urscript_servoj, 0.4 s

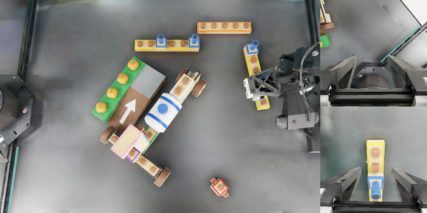R joints -17 -16 57 0 47 -115, 59 -268 57, 1 1 -100, -15 99 1, 49. L joints -45 -31 24 0 85 0, -165 297 291, -15 -15 -98, -72 70 0, 49. Camera -167 -22 774, 25 5 -97, 3 -100 -4
servoj([-0.2983, -0.2741, 1.0006, 0.0003, 0.8274, -2.0072]) # right
rq_move(49) # right
servoj([-0.7807, -0.5443, 0.4202, -0.0005, 1.4784, -0.0032]) # left
rq_move(48) # left

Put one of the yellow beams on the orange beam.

servoj([-0.3005, -0.2239, 1.0175, 0.0107, 0.7703, -2.0194]) # right
rq_move(47) # right
